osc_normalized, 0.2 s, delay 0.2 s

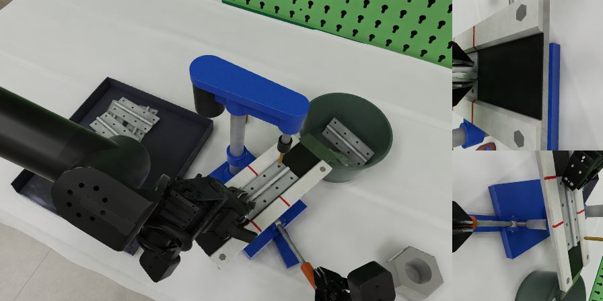R 412 -184 113, 50 59 -64, 77 -64 1, 0. L 456 -10 170, 59 -24 -77, 38 93 0, 16. Camera 216 -96 772, 46 23 -86, 45 -89 0

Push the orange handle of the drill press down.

[-0.016, -0.015, -0.108, 0.000, 0.000, 0.000, 1.00, -0.007, 0.001, -0.009, 0.000, 0.000, 0.000, 0.66]
